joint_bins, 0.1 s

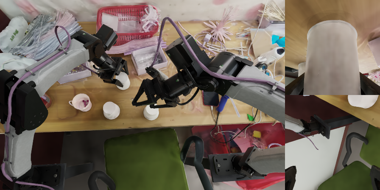R joints 45 97 85 -47 -45 44, 201 -29 241, -24 76 -61, 12 -60 -79, 88. L joints -34 137 119 -63 31 -101, 366 49 81, -17 -50 -85, 91 -42 6, 56. Camera 57 0 707, 35 -4 -94, -6 -100 3

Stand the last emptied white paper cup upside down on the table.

128 128 128 128 128 128 255 128 128 127 129 128 128 144
